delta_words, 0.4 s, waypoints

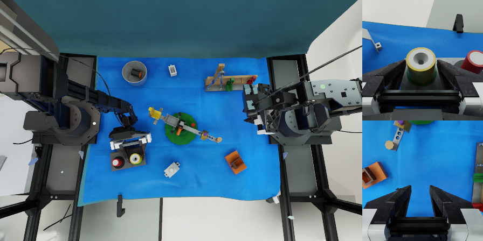R 233 569 153, -34 94 -1, -5 0 100, 28. L -170 711 9, 18 35 -92, -98 0 -20, 49. Camera 772, 2 97 23, 100 -2 0

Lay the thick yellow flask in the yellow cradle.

R right 0 tipaway 0 open 1 L up 13 away 1 tipaway 0 close 19
